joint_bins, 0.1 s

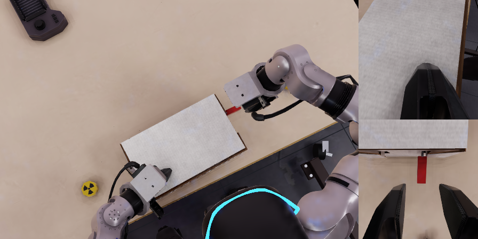R joints -67 -76 50 -6 23 30 78, 269 -152 99, -3 39 -92, 100 5 -1, 37. L joints -11 63 -5 -47 -44 44 -33, 198 61 89, 27 -77 -57, -95 -32 -1, 0. Camera 123 67 918, 20 -9 -98, -41 -91 0

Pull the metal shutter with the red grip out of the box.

130 129 129 128 128 128 125 118 128 128 128 128 128 128 128 0
